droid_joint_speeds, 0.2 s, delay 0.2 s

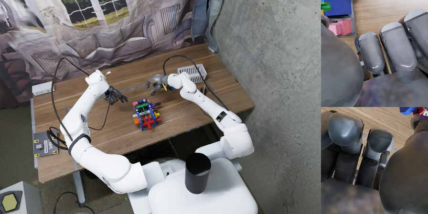R joints -28 -32 -32 -104 -43 -18 54, 603 -58 161, -8 26 -96, -100 3 9, 31, tips -50 -145 232, -47 -184 231, -8 -128 156, 13 -124 144, 20 -139 139. L joints -22 38 82 -77 -18 52 -53, 586 124 164, -58 -47 -67, 55 38 -74, 47, tips -58 145 227, -57 201 227, -16 144 139, 0 148 130, 17 150 127. Camera -195 170 1238, 52 -19 -83, -34 -94 0

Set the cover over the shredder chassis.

[0.10, -0.15, -0.04, 0.01, -0.12, 0.06, 0.10, 0.65, 0.000, 0.000, 0.000, 0.000, 0.000, 0.000, 0.000, 0.000, 0.000, 0.000, 0.000, 0.000, 0.000, 0.000, 0.000, -0.11, 0.24, 0.15, -0.27, 0.18, -0.07, -0.05, 0.52, 0.000, 0.000, 0.000, 0.000, 0.000, 0.000, 0.000, 0.000, 0.000, 0.000, 0.000, 0.000, 0.000, 0.000, 0.000]
